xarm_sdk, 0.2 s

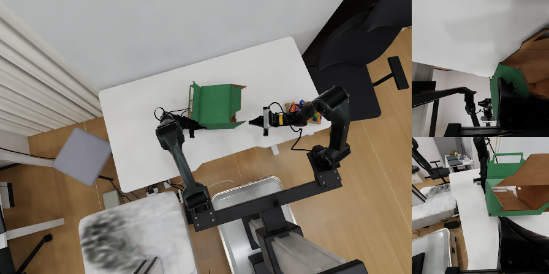R 266 -55 158, 29 83 -47, 94 -34 -1, 0. L 339 172 49, -29 -77 -57, 94 -35 -1, 3. Camera 42 257 1255, 20 -6 -98, -29 -96 0
right.set_servo_cartesian([265.7, -54.9, 158.4, -178.5, -61.7, 68.9])
right.set_gripper_position(0)
left.set_servo_cartesian([339.2, 171.8, 48.7, -178.9, 55.3, 70.6])
left.set_gripper_position(22)

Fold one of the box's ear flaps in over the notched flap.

right.set_servo_cartesian([254.4, -52.6, 165.2, -178.2, -61.8, 68.9])
left.set_servo_cartesian([339.2, 171.8, 48.7, -178.7, 55.3, 70.7])
left.set_gripper_position(0)
